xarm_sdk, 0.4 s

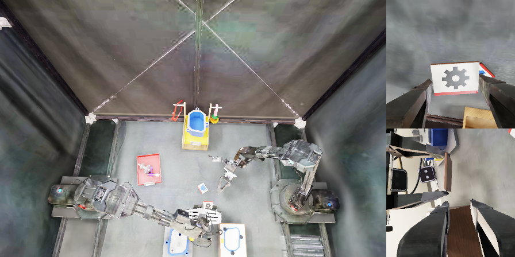R 28 -110 77, -74 58 -34, 31 -15 -94, 18. L -36 -61 69, 47 -25 -85, 7 97 -25, 43. Camera -167 16 1135, 44 0 -90, 2 -100 1
right.set_servo_cartesian([28.5, -110.0, 77.4, -110.1, -3.9, 53.5])
right.set_gripper_position(207)
left.set_servo_cartesian([-36.0, -60.8, 68.6, -163.9, 27.9, -176.5])
left.set_gripper_position(497)

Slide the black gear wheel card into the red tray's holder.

right.set_servo_cartesian([-8.3, -76.1, 75.2, -120.2, -6.7, 53.8])
right.set_gripper_position(195)
left.set_servo_cartesian([-36.0, -60.8, 68.7, -163.9, 27.9, -176.5])
left.set_gripper_position(329)
